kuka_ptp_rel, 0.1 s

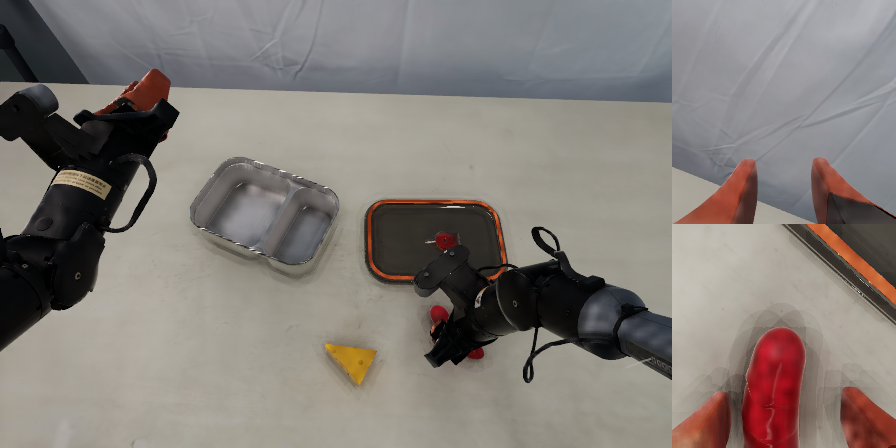R joints 25 100 -43 10 28 -25, 264 -161 21, 14 12 -98, 67 -74 1, 59. L joints -12 81 -41 -5 -32 -32, 424 226 303, 99 -14 -1, -11 -81 57, 30. Camera 64 2 648, 50 2 -86, 5 -100 0

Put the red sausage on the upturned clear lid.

R: PTP_REL {A1 0.03, A2 -0.01, A3 -0.03, A4 -0.02, A5 0.03, A6 0.07}
R: GRIP(60.4)
L: GRIP(30.3)
